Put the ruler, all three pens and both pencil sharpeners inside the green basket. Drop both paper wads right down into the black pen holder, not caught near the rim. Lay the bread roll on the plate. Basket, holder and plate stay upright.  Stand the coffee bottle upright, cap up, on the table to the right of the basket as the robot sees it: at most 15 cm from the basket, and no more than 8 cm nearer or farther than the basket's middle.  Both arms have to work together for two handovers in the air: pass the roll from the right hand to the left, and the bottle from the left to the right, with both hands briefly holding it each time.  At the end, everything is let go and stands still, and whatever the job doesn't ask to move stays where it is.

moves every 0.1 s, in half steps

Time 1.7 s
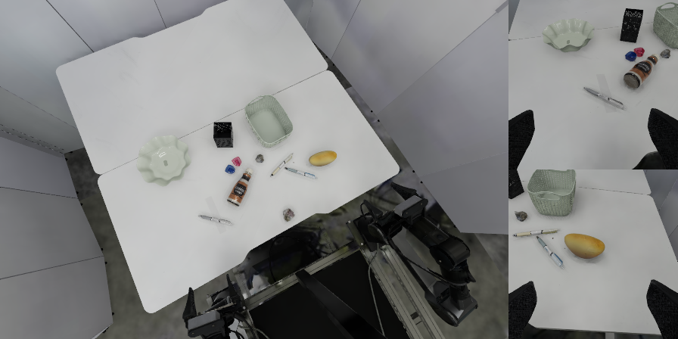C577 R601672272461555574586492551098 L469666208474554580595502530099

R493498506491506504500
R486496509480512511500
R474492520465522518500
R464484531455530527500
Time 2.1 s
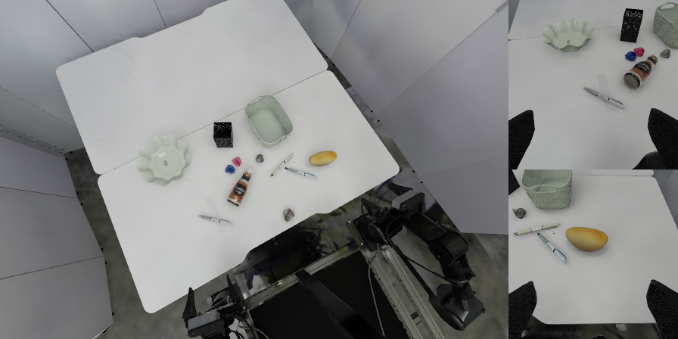C577 R599673274464564568589503545098 L469666208474554580595502530099

R457486545450540532500
R455488553446546535500
R456496559448548532500
R458500561452546531500
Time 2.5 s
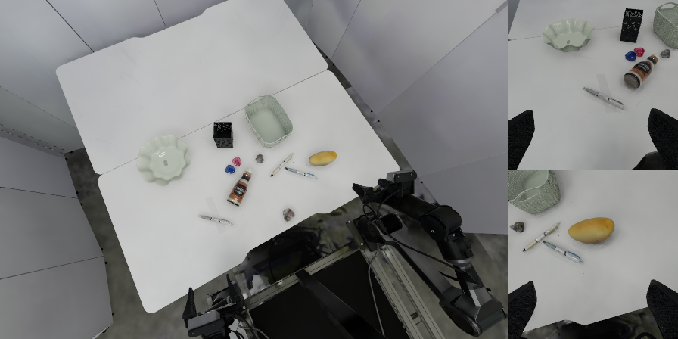C577 R592673282468578553595528516098 L469666208474554580595502530099

R463508564453548529500
R466512567453552529500
R469520571453556527500
R472526574454558525500
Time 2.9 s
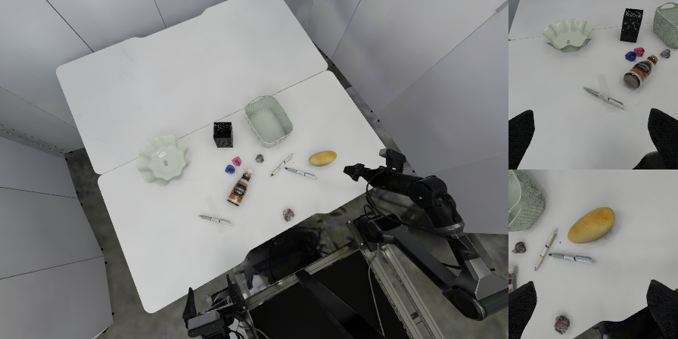C577 R587677292469587538589540478098 L469666208474554580595502530099

R476536575456558524500
R478542577456560522500
R484550575455560520495
R487556577455562520495
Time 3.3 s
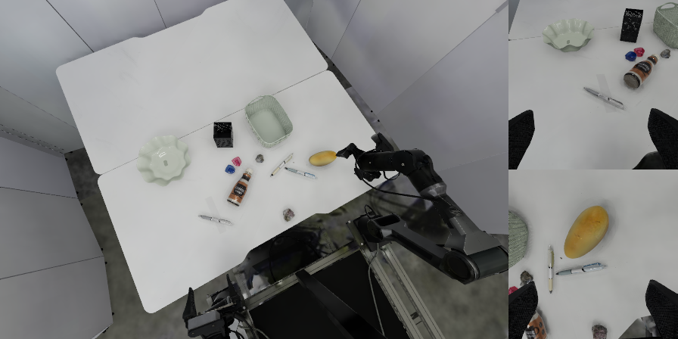C577 R584686303470593521571537440095 L469666208474554580595502530099

R492566574457562518500
R495568571458562516500
R500570564460560513500
R503572559462558513500
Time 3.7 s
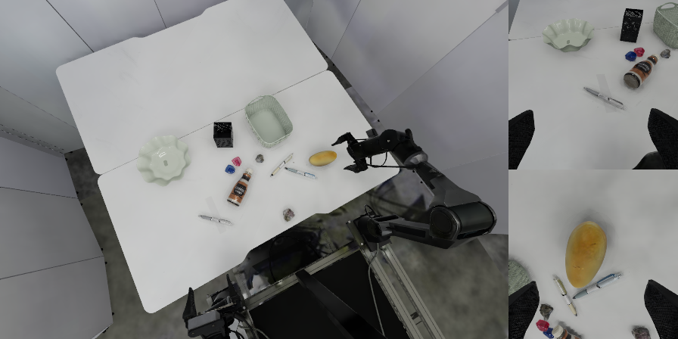C577 R584699313468594508543522412094 L469666208474554580595502530099

R502556545471546509500
R502542534479534507500
R501520522491520504500
R501508514497510503500
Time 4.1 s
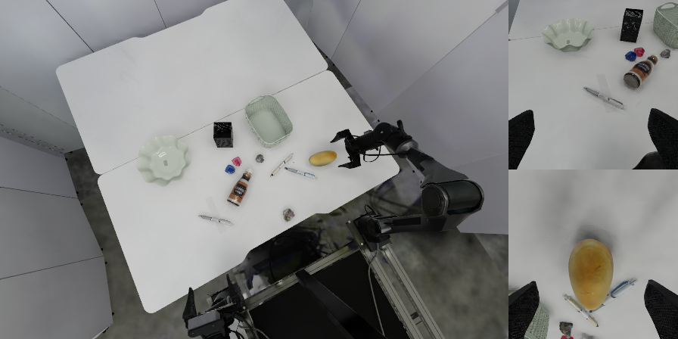C577 R584706317466594502526512404094 L469666208474554580595502530099

R500502510
R502500510
R502500508
R502500508
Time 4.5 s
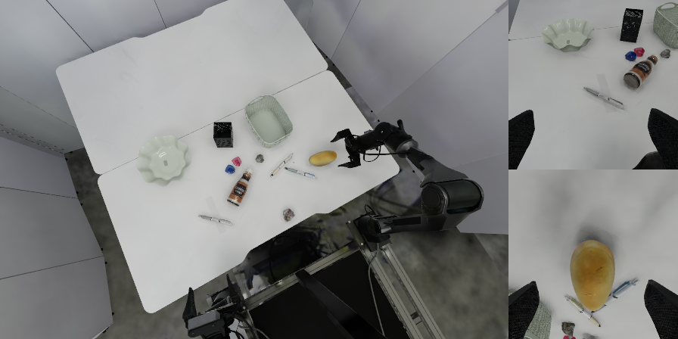C577 R584706318466594503525512404094 L469666208474554580595502530099

R499500506
R499500504
hold
hold
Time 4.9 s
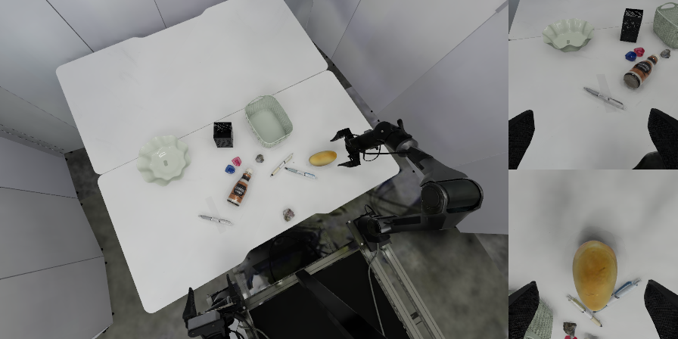C577 R584706318465594503525512404094 L469666208474554580595502530099

hold
R489516498500496500500
R479532497500492500500
R466558493500486500500
R454578488500482500500
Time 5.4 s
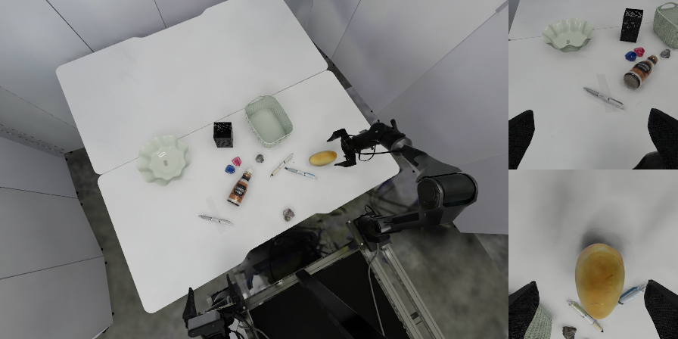C577 R581711320465594503527513405094 L469666208474554580595502530099

R460578485498486498500
R468568487500490498500
R479550488
R485540489
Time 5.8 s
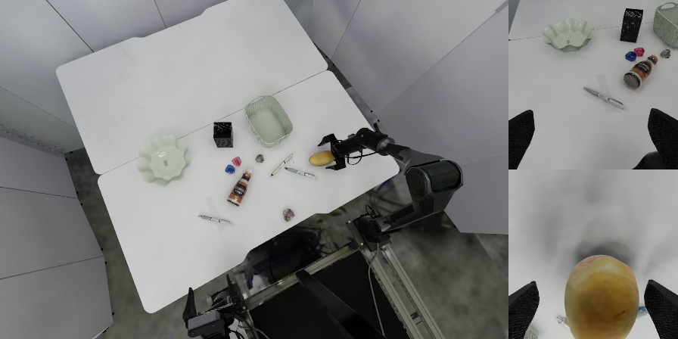C577 R576722319465594502531513406094 L469666208474554580595502530099

R489524488498496500460
R493514487498496500460
R497508486498496500460
R499506486498496498460
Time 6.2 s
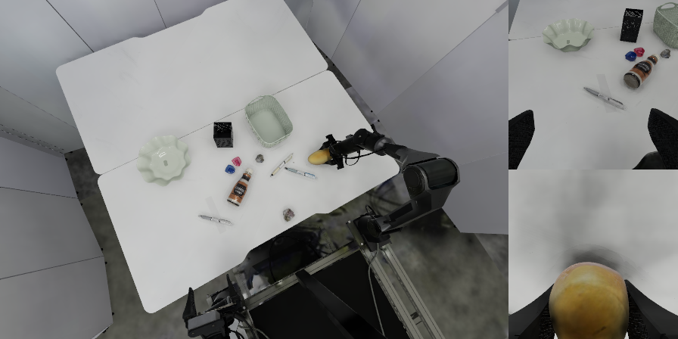C577 R575723320465594502531514406049 L469666208474554580595502530099

R498506484498496498460
R499506486498498498460
R499484486498498498460
R499460488
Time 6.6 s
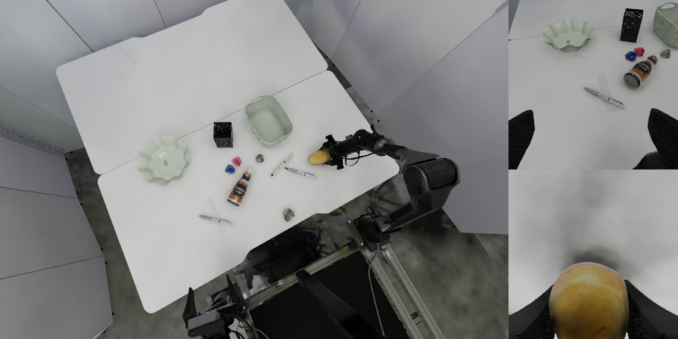C577 R575723319465594502531514406049 L469666208474554580595502530099

R500434490
R501416494
R500436502
R501462504
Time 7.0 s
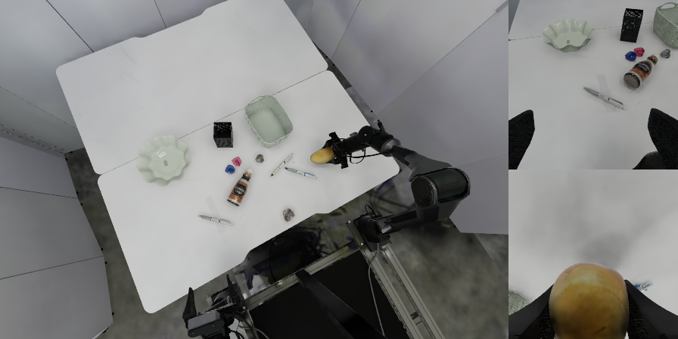C577 R575713318465594501531512406049 L469666208474554580595502530099

R500482502
R499488504
R499488504
R499490504
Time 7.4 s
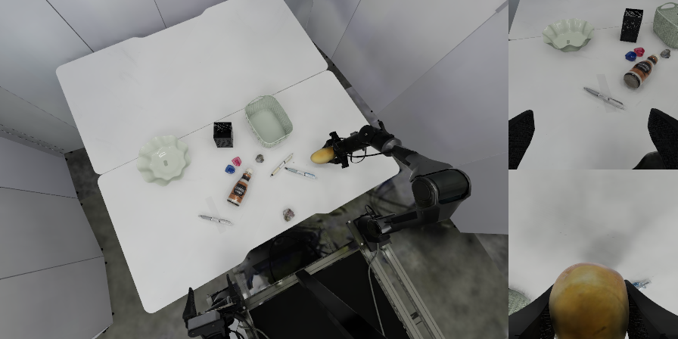C577 R575712318465594501531512406049 L469666208474554580595502530099

R498492502
R500496502
hold
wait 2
R478490493503492503490 L482490512491502498500
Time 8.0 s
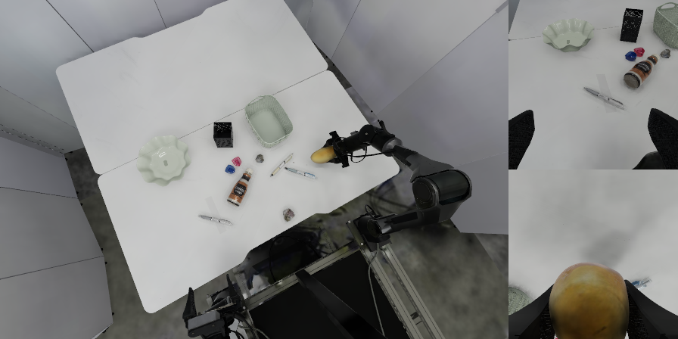C577 R575711318465594501532513406049 L468666208474555580595502530099

R456480485508484506490 L465480524485502497500
R422464474513472511490 L450464560478506501500
R398454468518464516490 L443450591477508505500
R383448463521460520490 L461450626481516515500
